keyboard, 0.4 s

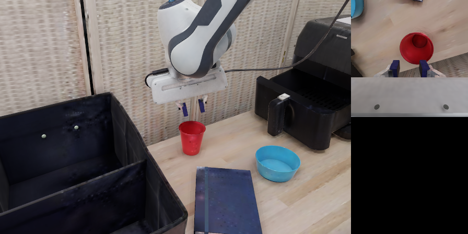R 57 417 773, 21 97 12, -97 22 -11, 36. Camera 551, 1 50 87, 100 -2 0

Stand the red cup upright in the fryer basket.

> a16 f3 s6 k2 q3 x1
